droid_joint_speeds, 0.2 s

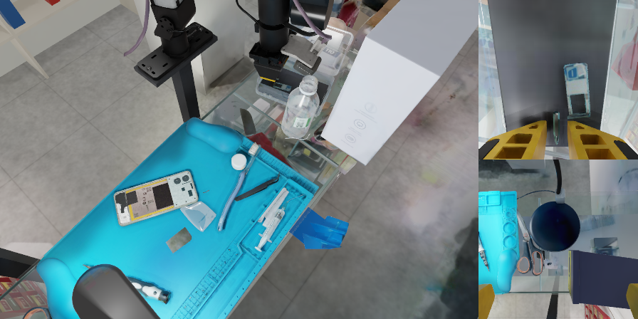R joints -13 76 98 -83 -6 -11, 276 -355 313, 50 0 -86, -1 -100 0, 94. L joints 17 84 47 -46 1 2, 243 383 40, 13 3 -99, 25 -97 0, 14. Camera 493 -36 560, -29 35 -89, 76 65 1

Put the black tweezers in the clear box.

[0.00, 0.00, 0.00, 0.00, 0.00, 0.00, 0.00, 0.01, -0.25, 0.39, -0.53, 0.00, 0.18, 0.86]
